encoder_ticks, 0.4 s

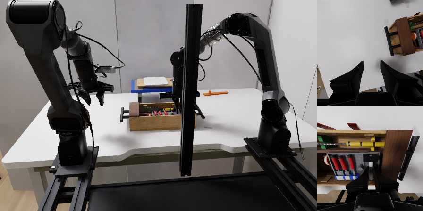R joints 45 112 -71 -3 52 45, 257 -57 60, 0 0 -100, 3 -100 0, 10. L joints -7 67 -31 -4 38 11, 225 271 130, 33 -8 -94, -25 -97 -1, 43. Camera -617 126 475, 91 -10 -40, -11 -99 0
2559,3327,1245,2012,2644,2562,10,1973,2807,1698,1998,2481,2171,43

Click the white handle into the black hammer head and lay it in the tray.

2559,3334,1251,2011,2632,2571,0,1973,2807,1698,1998,2481,2171,44
